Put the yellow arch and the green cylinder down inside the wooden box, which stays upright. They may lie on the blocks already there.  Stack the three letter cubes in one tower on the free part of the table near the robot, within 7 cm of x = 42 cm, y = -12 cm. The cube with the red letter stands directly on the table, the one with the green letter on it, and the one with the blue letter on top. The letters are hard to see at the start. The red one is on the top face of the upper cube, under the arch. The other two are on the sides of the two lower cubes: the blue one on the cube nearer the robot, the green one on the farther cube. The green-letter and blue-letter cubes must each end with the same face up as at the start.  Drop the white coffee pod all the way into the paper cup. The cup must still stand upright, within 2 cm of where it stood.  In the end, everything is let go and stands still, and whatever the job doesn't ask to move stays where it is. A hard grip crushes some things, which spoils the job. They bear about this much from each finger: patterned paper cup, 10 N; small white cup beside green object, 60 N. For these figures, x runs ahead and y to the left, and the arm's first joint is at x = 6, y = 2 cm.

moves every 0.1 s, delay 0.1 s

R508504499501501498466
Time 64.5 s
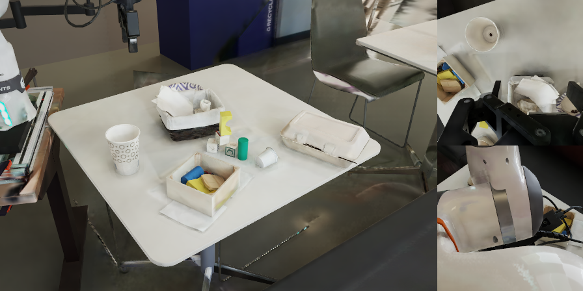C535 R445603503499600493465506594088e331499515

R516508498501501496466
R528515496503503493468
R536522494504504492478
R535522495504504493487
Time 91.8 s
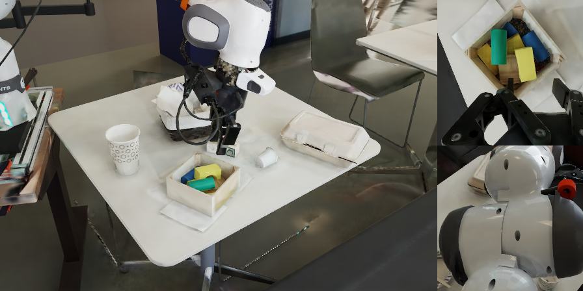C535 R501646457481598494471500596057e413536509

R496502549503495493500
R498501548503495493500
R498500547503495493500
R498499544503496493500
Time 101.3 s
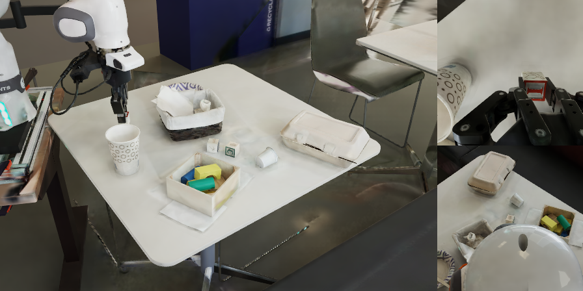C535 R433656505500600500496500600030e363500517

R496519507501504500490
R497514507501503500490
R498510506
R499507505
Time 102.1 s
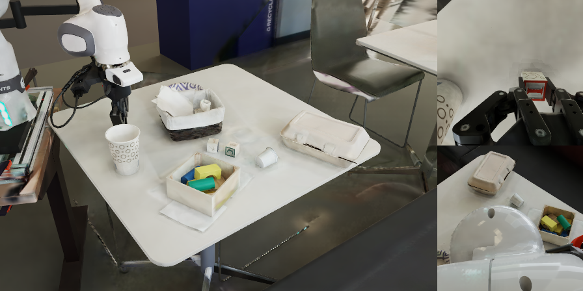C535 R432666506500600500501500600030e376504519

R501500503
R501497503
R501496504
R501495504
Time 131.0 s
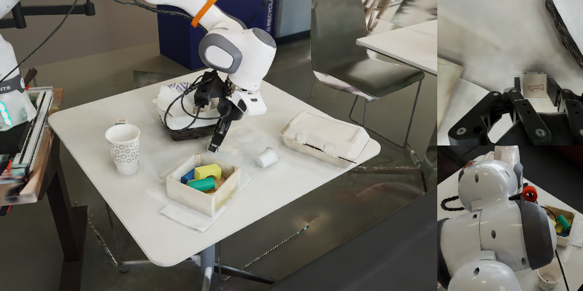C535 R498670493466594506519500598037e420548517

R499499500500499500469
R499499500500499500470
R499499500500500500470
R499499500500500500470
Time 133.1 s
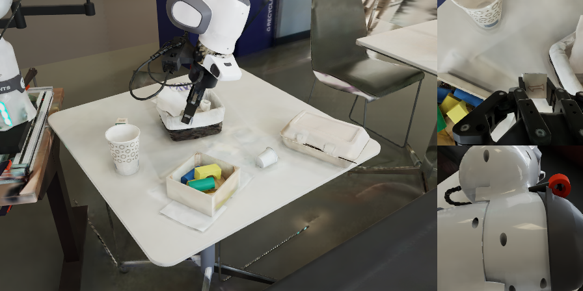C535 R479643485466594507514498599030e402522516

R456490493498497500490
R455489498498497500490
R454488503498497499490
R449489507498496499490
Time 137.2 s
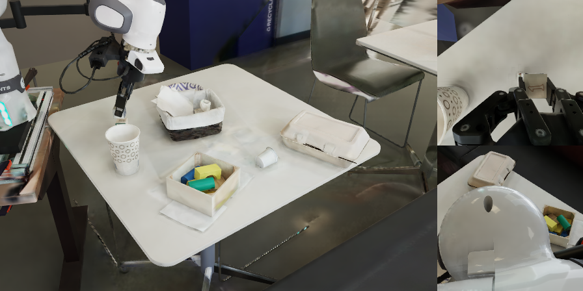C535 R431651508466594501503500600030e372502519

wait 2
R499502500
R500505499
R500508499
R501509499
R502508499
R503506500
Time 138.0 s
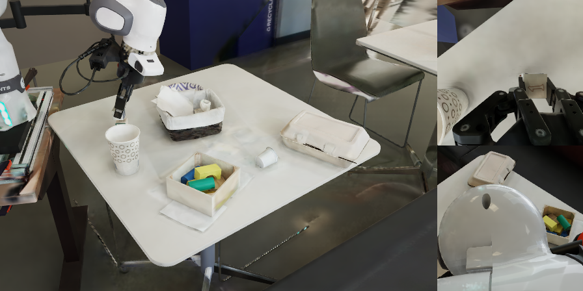C535 R430652508465594500503501600030e373503520

R503504500
R503502501
R503502501
R502502501
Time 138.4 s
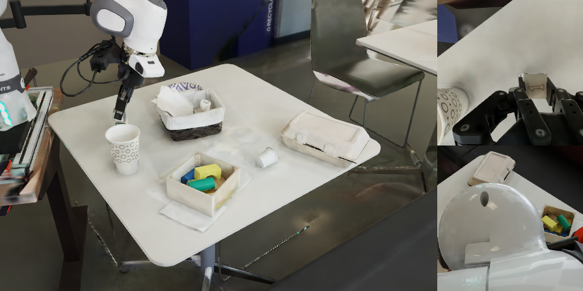C535 R430653507465594500503501600030e374503520

hold
hold
hold
hold
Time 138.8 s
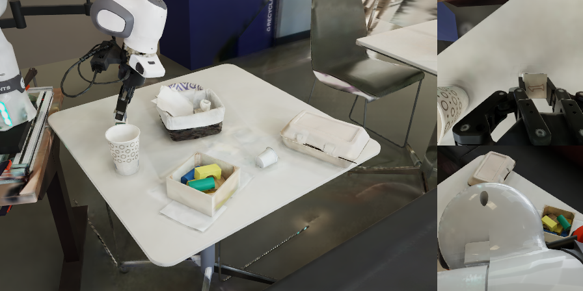C535 R431654507466594500503501600030e374503520

hold
hold
hold
hold
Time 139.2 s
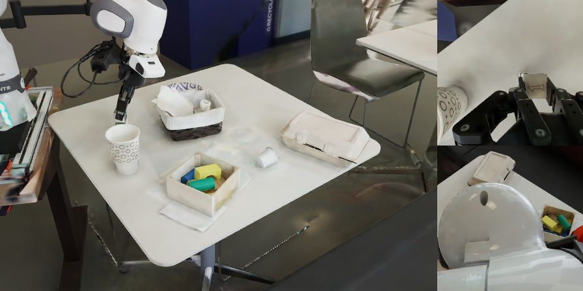C535 R431654508466594501503500600030e374503520

hold
R499500500500500500540
R499500500500500500540
R499500500500500500540
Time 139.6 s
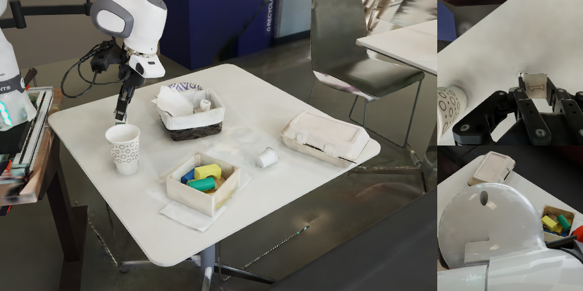C535 R431654508466594501503500600034e374503520

R499500500500500500532
R499500500500500500524
R499500500500500500515
R499499500500500500506
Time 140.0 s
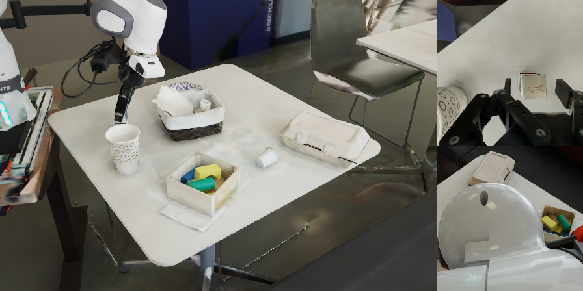C535 R431654508466594501503500600067e374503520

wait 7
R500487500
R500474500
R502453498502497496500
R504436495503495492500
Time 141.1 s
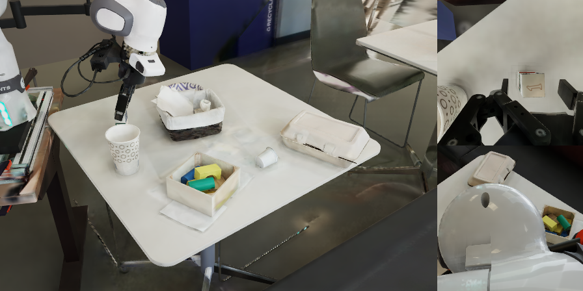C535 R432652508467594501503500600070e371502519

R514438488503492488500
R520448481504491486500
R520463479503490487500
R524482476503491489500
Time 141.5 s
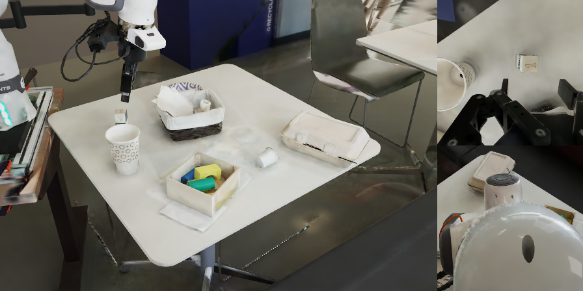C535 R438636506479598504496495600070e358499517

R531497475502491490500
R538506474502492490500
R533508480501494493500
R538511479501494493500
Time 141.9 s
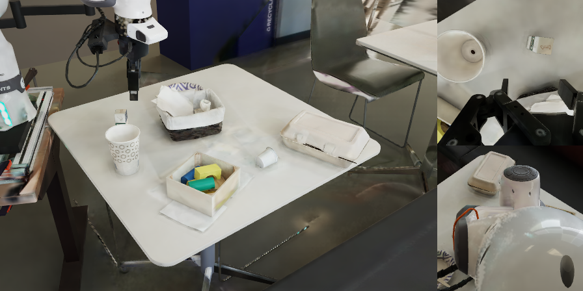C535 R446632499491599506487493599070e356499515

R542513478502493492500
R548515476502493491500
R540513478501494493500
R542514478501494493500
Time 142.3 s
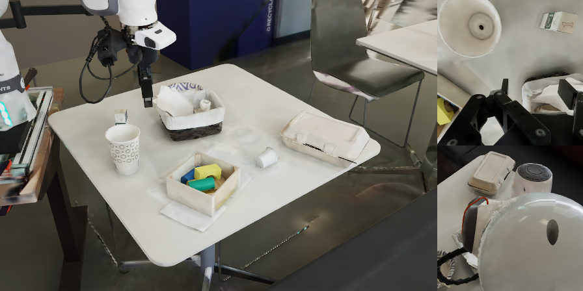C535 R456635494501600509480492598070e362500515

R545514480502493492500
R550515479502492490500
R542514482501493493500
R544515483501493493500
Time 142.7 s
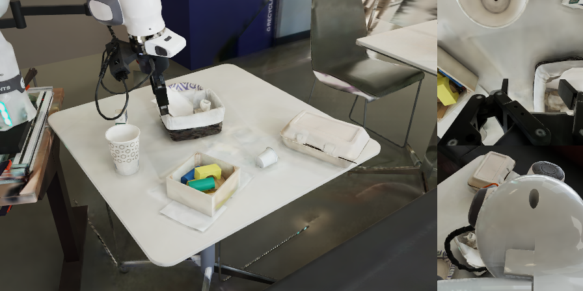C535 R466637489511599512474491596070e371502516

R548516486501493492500
R554517486502492491500
R546516489501494493500
R547517489501494493500
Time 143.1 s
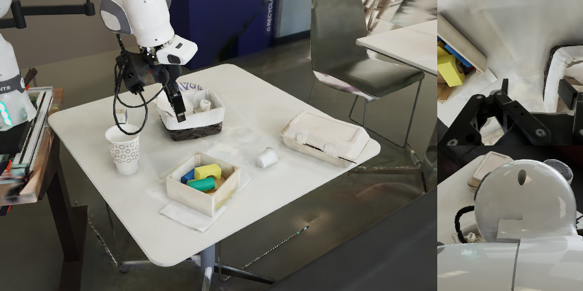C535 R477639485519597515467492594070e380506515

R550518490502493492500
R555518490502492491500
R547516491502494493500
R549518492502494493500
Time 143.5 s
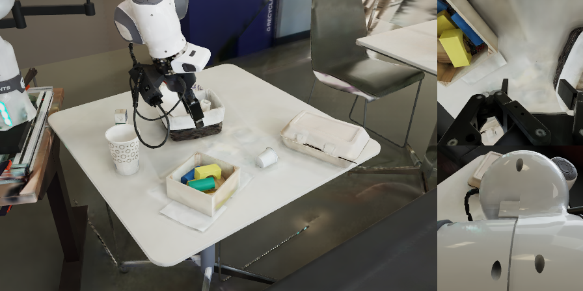C535 R489642482526595518461493592070e388511513

R551519494502494493500
R556519495503493492500
R548518496502494493500
R549519496503494493500
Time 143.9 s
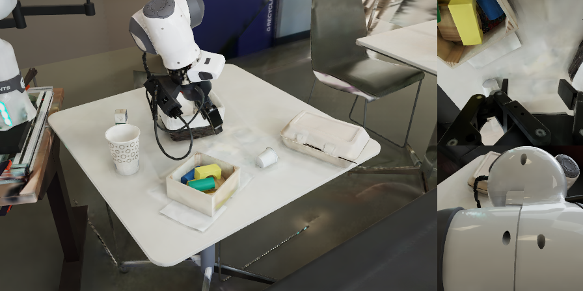C535 R500644479533592521456495590070e395516510

R551519497503494493500
R556520498503494492500
R547518500503494494500
R547519501504494494500
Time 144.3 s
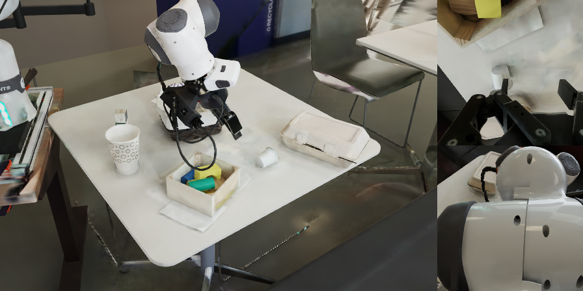C535 R512647477539589523452498588070e402523506

R545519502504494494500
R544518503504494494500
R540517503504494495500
R534516504504495496500
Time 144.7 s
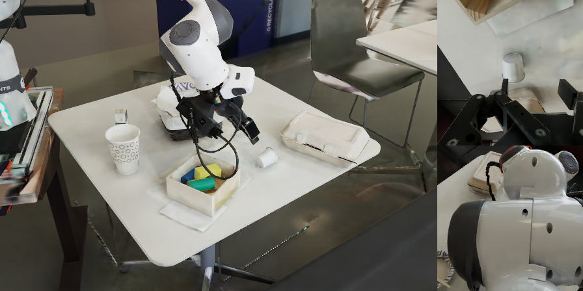C535 R523650475543586526449500586070e407530503

R525513505504496497500
R522512506504496498500
R519512507504496498500
R519511508504496498500
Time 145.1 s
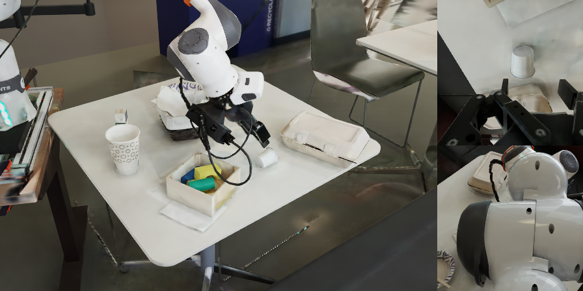C535 R529651474546585527448501585070e410535501

R518512508504496498500
R517512508504496498500
R516512507504496498500
R515512507504496498500
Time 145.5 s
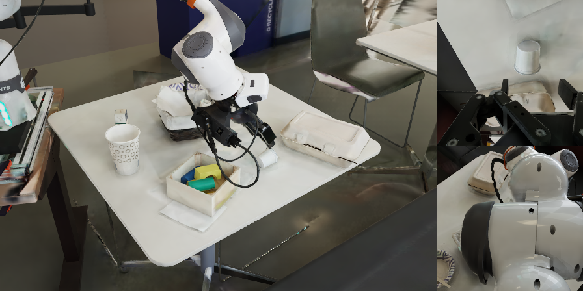C535 R532652474547583528446502584070e411538500

R512511508503496499500
R509511508503496500500
R507510509503497500500
R506510509503497500500
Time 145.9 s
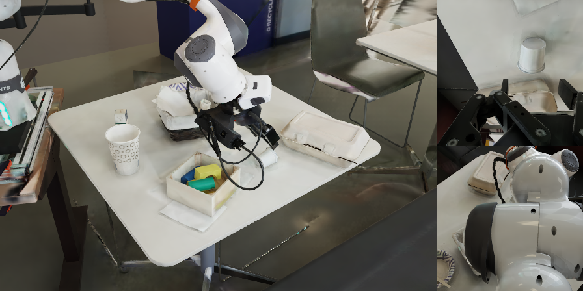C535 R534652474548583529446502584070e412539499

R505510509503497500500
R505510509503497500500
R505509507502498500500
R504506504
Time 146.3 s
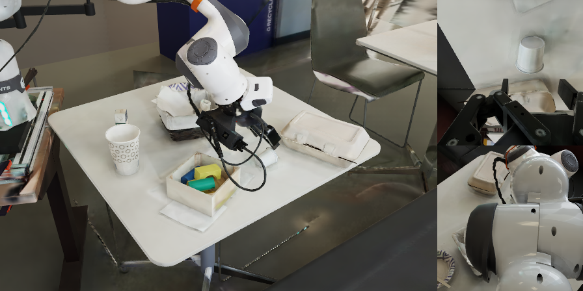C535 R535653475548582531444501583070e413541499

R502503502
hold
R500498500
R499498500
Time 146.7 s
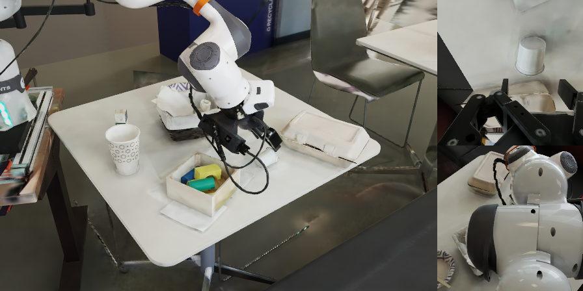C535 R536655476547582532444500583070e414543499

R499498500
R498499500
R498499500
R498499500
R498499500
R498499500
R498499501
R498507501
R499515501
R499526500
R500535500
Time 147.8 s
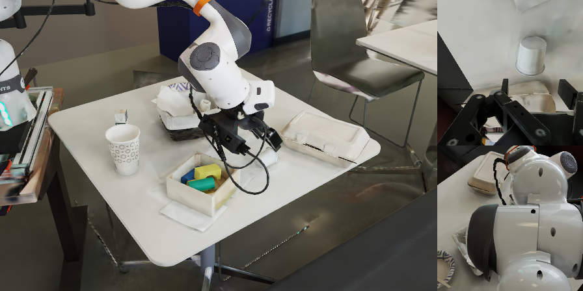C535 R536656476547582533444500583070e414543498

R502538498
R506536497
R509525495
R510515495
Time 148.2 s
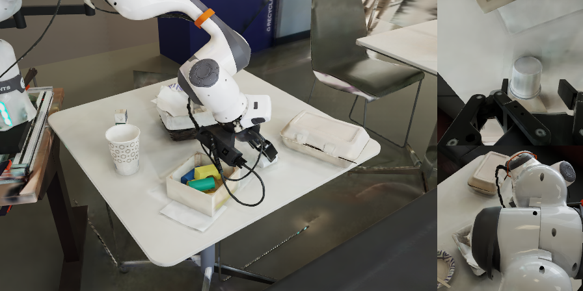C535 R534665477545582535443497582070e416547497

R510508495498501498500
R509504495498501498500
R507504495498501498500
R506505496
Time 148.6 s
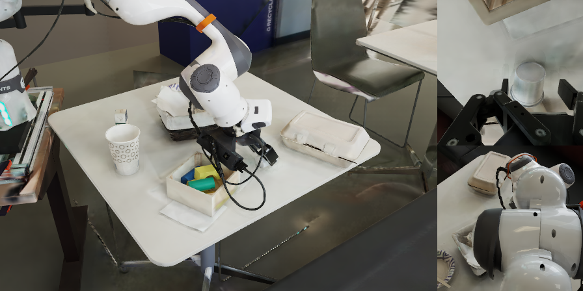C535 R535667477546582534443498582070e416549497

R504506497
R503506497
R503505497498501499460
R503504497498501499460
